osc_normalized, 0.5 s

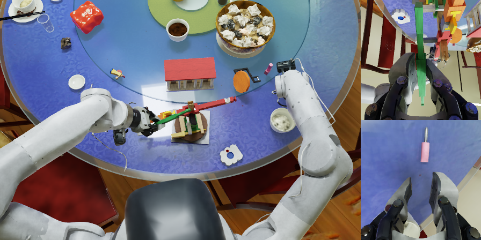R 593 -478 70, 33 -38 -86, -2 -92 40, 26. L 376 57 271, 14 -59 -79, 98 19 3, 12. Camera 58 -22 1139, 36 1 -93, 1 -100 -1

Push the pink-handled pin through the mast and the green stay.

[0.041, -0.065, -0.070, 0.038, 0.030, -0.097, 0.57, 0.000, 0.000, 0.000, 0.000, 0.000, 0.000, 1.00]
